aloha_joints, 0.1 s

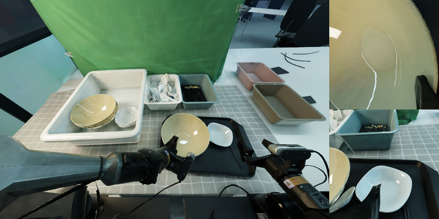R joints 2 1 2 2 20 1, 179 -289 143, 93 5 -35, 4 -100 -5, 100. L joints -70 90 -39 54 25 8, 180 9 69, 46 -31 -83, -68 48 -56, 3. Camera 2 37 545, 66 1 -75, -1 -100 -2
[-1.230, 1.571, -0.689, 0.936, 0.444, 0.139, 0.03, 0.029, 0.019, 0.033, 0.032, 0.346, 0.023, 1.00]

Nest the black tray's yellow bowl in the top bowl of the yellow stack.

[-1.222, 1.548, -0.689, 0.913, 0.437, 0.171, 0.00, 0.029, 0.019, 0.033, 0.032, 0.346, 0.023, 1.00]
